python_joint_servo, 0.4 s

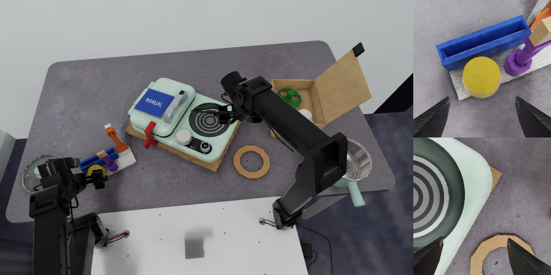R joints 25 90 80 -64 9 27, 320 -185 154, 30 -2 -95, -6 -100 0, 62. L joints 17 31 27 -50 8 11, 182 331 93, 57 3 -82, 4 -100 0, 65. Camera -146 -44 865, 50 -3 -87, -9 -100 -1
right.servo_j([0.435, 1.569, 1.398, -1.108, 0.151, 0.466])
right.gripper.move(0.062)
left.servo_j([0.296, 0.533, 0.473, -0.875, 0.140, 0.189])
left.gripper.move(0.065)

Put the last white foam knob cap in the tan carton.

right.servo_j([0.582, 1.654, 1.507, -1.165, 0.171, 0.541])
right.gripper.move(0.063)
left.gripper.move(0.066)
